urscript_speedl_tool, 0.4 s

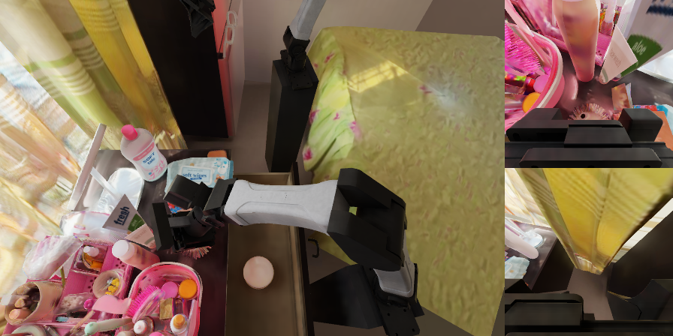R -167 486 729, -71 69 -16, -22 0 98, 74. L -142 685 163, -54 81 -23, -36 2 93, 35. Camera 714, 0 88 47, 100 0 0

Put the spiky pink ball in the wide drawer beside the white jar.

speedl(in_tool([0.000, 0.000, 0.000, 0.00, 0.00, 0.00]), a=5) # right
rq_move(0) # right
speedl(in_tool([-0.052, -0.108, -0.059, 0.13, 0.00, -0.14]), a=5) # left
rq_move(170) # left
